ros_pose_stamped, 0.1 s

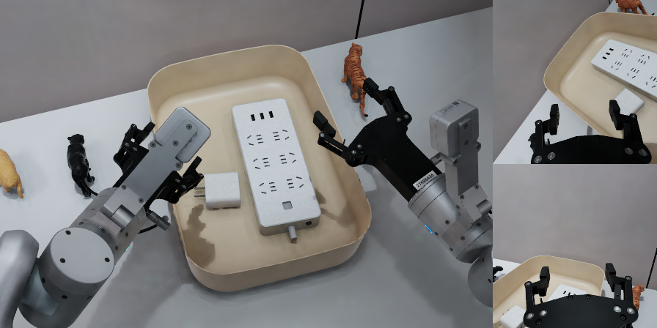R 543 -189 195, 95 32 9, 31 -95 6, 71. L 577 27 155, 74 -52 -44, -67 -62 -40, 63. Camera 118 78 808, 52 -17 -83, -31 -95 0
right_pose: {position: {x: 0.5433, y: -0.1892, z: 0.1951}, orientation: {x: -0.664, y: -0.128, z: -0.730, w: 0.097}}
right_gripper: {position: 0.0708}
left_pose: {position: {x: 0.5767, y: 0.0271, z: 0.1550}, orientation: {x: 0.727, y: -0.436, z: 0.529, w: 0.039}}
left_gripper: {position: 0.0627}

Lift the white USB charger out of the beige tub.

right_pose: {position: {x: 0.5383, y: -0.1995, z: 0.1980}, orientation: {x: -0.663, y: -0.128, z: -0.731, w: 0.097}}
left_pose: {position: {x: 0.5823, y: 0.0065, z: 0.1331}, orientation: {x: 0.729, y: -0.532, z: 0.430, w: 0.034}}
left_gripper: {position: 0.0624}
